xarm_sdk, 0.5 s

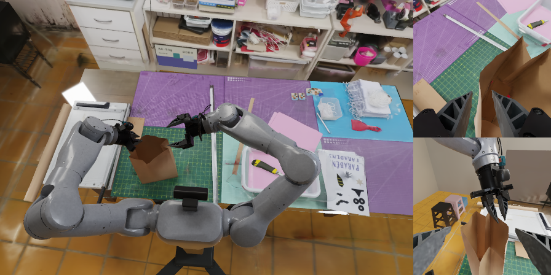R 312 110 469, -17 92 -36, 98 18 0, 82. L 335 262 367, 37 -43 -82, -75 -66 0, 26. Camera -150 -45 1337, 47 1 -88, 6 -100 2
right.set_servo_cartesian([312.1, 110.3, 468.9, 179.8, -68.8, 100.5])
right.set_gripper_position(844)
left.set_servo_cartesian([335.5, 262.0, 366.6, 179.8, -34.8, -48.7])
left.set_gripper_position(264)

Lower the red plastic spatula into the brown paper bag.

right.set_servo_cartesian([324.4, 49.1, 471.5, 180.2, -69.1, 99.5])
right.set_gripper_position(850)
left.set_servo_cartesian([301.1, 302.3, 419.6, 180.1, -35.1, -48.8])
left.set_gripper_position(848)
